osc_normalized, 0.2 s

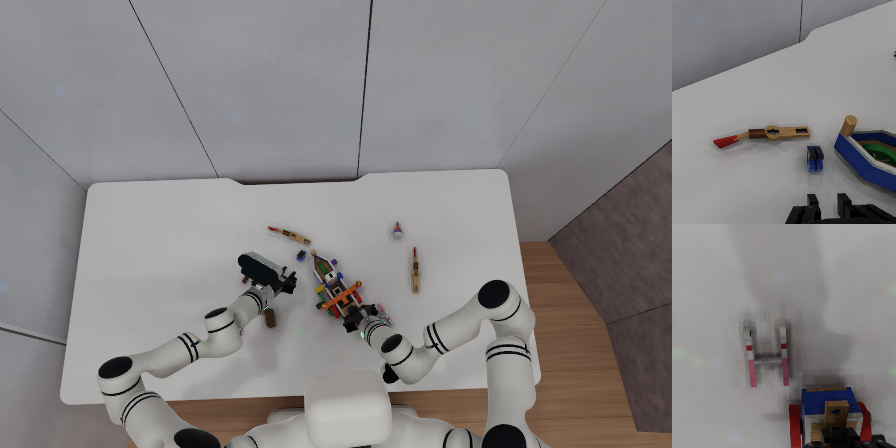R 301 -29 71, 43 25 -87, -52 85 -1, 14. L 409 137 52, 54 -33 -78, -52 -85 -1, 22. Camera 68 22 1350, 34 -1 -94, -3 -100 0

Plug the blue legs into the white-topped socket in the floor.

[0.000, 0.000, 0.000, 0.000, 0.000, 0.000, 1.00, 0.041, -0.022, -0.015, 0.000, 0.000, 0.000, 0.12]
